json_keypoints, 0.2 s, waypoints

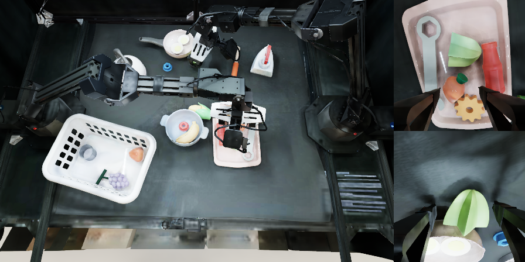R 253 -2 16, 6 19 -98, -94 33 1, 63. L -21 -138 48, -3 -13 -99, 15 98 -13, 52. Camera -318 -13 784, 35 0 -94, 2 -100 0
{"right": {"points": [245.7, -25.5, 133.8, 292.2, -16.2, 16.0, 213.9, 11.3, 16.5]}, "left": {"points": [-17.4, -123.1, 166.8, -15.2, -102.8, 43.2, -26.1, -173.4, 52.4]}}

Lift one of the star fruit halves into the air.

{"right": {"points": [245.8, -25.3, 134.1, 292.4, -16.0, 16.3, 214.1, 11.5, 16.8]}, "left": {"points": [-16.4, -122.6, 190.4, -14.0, -108.8, 65.9, -24.9, -178.8, 78.8]}}
